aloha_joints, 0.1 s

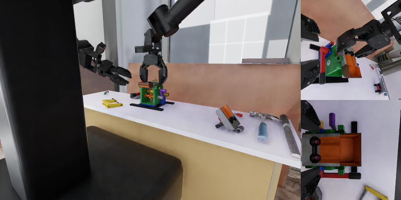R joints -73 -17 119 -90 30 -6 57, 310 -8 99, 0 0 -100, -7 100 0, 77. L joints -36 62 -107 -96 6 -20 26, 263 122 131, 53 -72 -45, -83 -32 -46, 41. Camera -368 -459 231, 80 55 -25, 57 -82 0
[-0.630, 1.090, -1.866, -1.676, 0.112, -0.349, 0.450, 0.49, -1.271, -0.296, 2.076, -1.575, 0.527, -0.097, 0.988, 0.93]

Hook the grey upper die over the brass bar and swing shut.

[-0.630, 1.090, -1.866, -1.676, 0.112, -0.349, 0.450, 0.50, -1.271, -0.296, 2.076, -1.575, 0.527, -0.097, 0.988, 0.96]
